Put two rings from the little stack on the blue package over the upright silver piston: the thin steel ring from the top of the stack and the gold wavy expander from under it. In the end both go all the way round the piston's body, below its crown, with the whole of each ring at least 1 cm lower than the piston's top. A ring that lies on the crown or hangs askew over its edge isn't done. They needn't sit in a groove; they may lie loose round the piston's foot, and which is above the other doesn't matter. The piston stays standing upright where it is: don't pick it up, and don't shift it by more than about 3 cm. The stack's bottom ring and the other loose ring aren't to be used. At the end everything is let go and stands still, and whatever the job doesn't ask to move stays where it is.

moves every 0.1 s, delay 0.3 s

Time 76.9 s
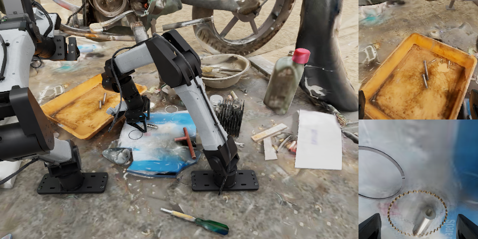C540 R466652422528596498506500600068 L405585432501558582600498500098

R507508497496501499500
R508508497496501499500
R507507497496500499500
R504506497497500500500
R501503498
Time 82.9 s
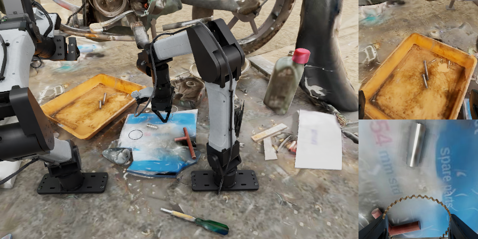C540 R487641422506600499512500599055 L405585432501558582600498500098

R534493516499497500500
R531492521499496499500
R529489527501496498500
R527488532502497497500
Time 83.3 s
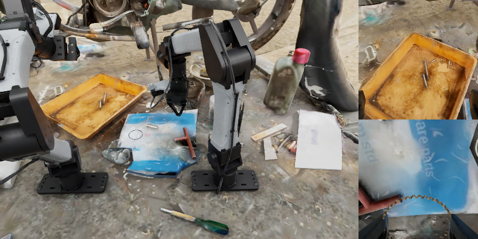C540 R500639427504600500515500599055 L405585432501558582600498500098

R529493534501497494500
R531497534499497492500
R531498535499497491500
R533501535500497491500
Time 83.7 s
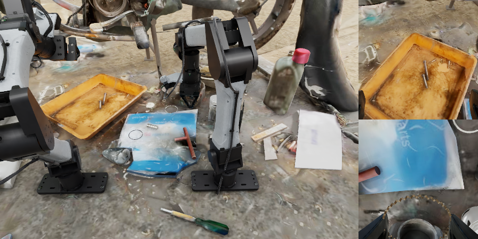C540 R510635434505600500515499599055 L405585432501558582600498500098

R534503535500498491500
R533504532499498491500
R524504524499498492500
R520507519499498493500
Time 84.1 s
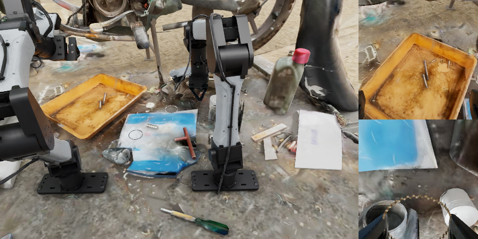C540 R520634445511599500515498599055 L405585432501558582600498500098

R517509518499498494500
R518510518499499494500
R516511516499499494500
R514509516500499495500
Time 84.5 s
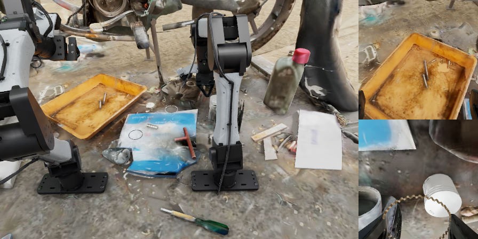C540 R526634450515599500514498599055 L405585432501558582600498500098

R511507516501499495500
R511507516501499496500
R510507515500499496500
R511508515500500496500
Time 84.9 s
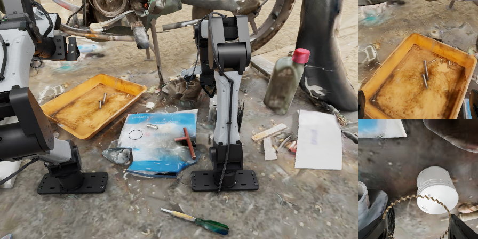C540 R531637452518598499514499599055 L405585432501558582600498500098

R510508514500500496500
R507506512500500496500
R505505511500500497500
R504504511
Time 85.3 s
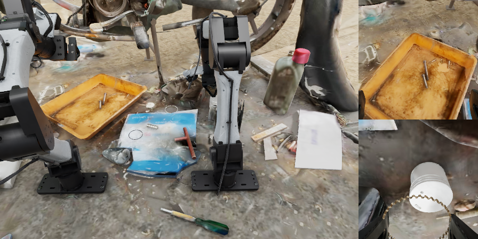C540 R533638454520598499514498599055 L405585432501558582600498500098

R503505510
R504505510
R503505506
R502502504
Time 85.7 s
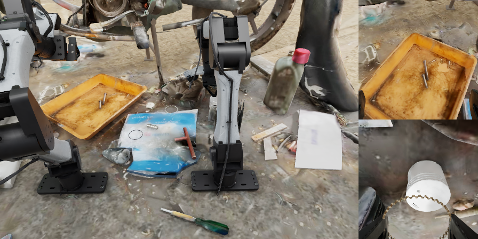C540 R533638455520598499514498599055 L405585432501558582600498500098

R501500503
R500499502
hold
hold
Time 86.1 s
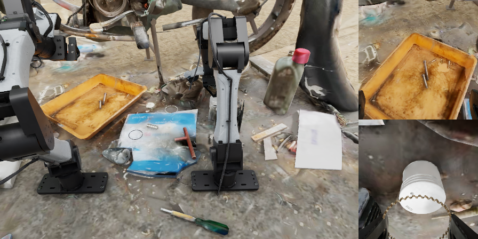C540 R534639456522598499514498599055 L405585432501558582600498500098

hold
R501507501
R503512501501499500500
R503516499
R504516492496499500500
R503516489495499500500
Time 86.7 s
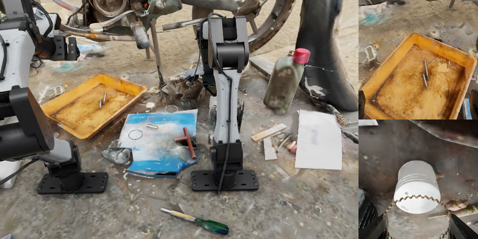C540 R534639459522597501513496599055 L405585432501558582600498500098

R502516489496500500500
R501517489496500500500
R501515488495500500500
R501515489495500500500
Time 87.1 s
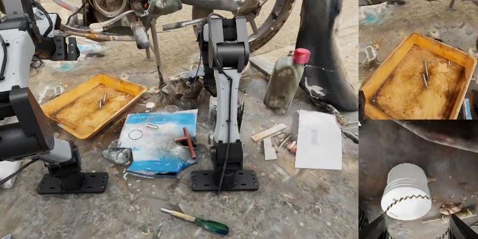C540 R535642460522597504513493599055 L405585432501558582600498500098

R501515489496500500500
R501514489496500500500
R501511488495500500500
R501509489496500500500
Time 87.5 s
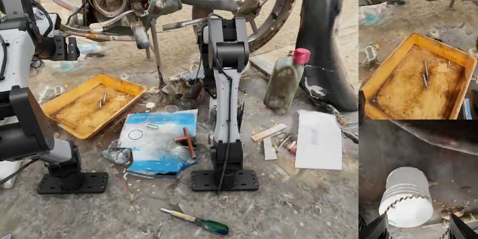C540 R535645460522597504513493599055 L405585432501558582600498500098

R501508489496500500500
R501508489496500500500
R501508489496500500500
R501505492
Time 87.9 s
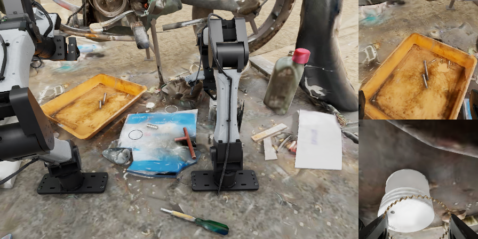C540 R535645460522597503513494599055 L405585432501558582600498500098

R500503495
R500501497
hold
hold
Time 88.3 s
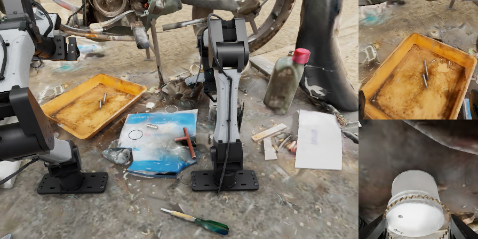C540 R535647458522597500513497599055 L405585432501558582600498500098

hold
R501500500
R502500499500500499500
R504500499
R504499500
R505498501
R505498501
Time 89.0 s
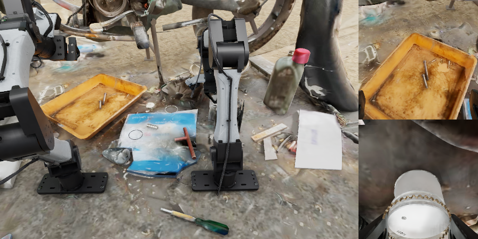C540 R536648457523597499513498599055 L405585432501558582600498500098

R506498501
R506498500501500501500
R504499501502500502500
R502499501502500503500
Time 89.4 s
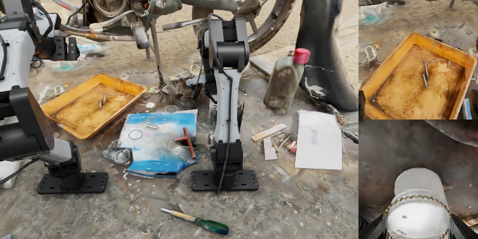C540 R537648457523597499513498599055 L405585432501558582600498500098

R500498501502500505500
R499497501503500506500
R498497501503500507500
R497497501503499508500
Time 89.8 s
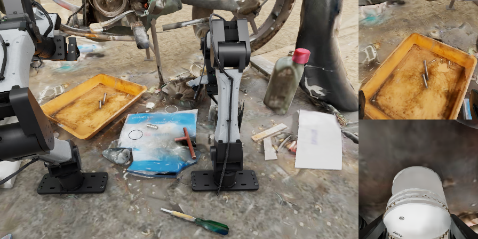C540 R539649456522598498513499599055 L405585432501558582600498500098

R496495503503499509500
R496495503502500509500
R495495504501500510500
R494497504501500510500
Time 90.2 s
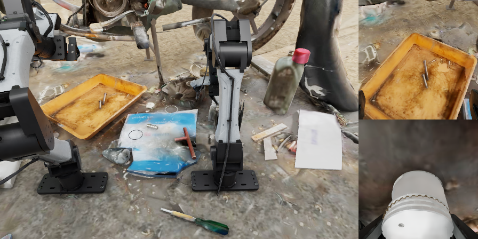C540 R540651456517598498513500599055 L405585432501558582600498500098

R494499506502499508500
R493502507502499507500
R493501506502499506500
R494504505501500505500
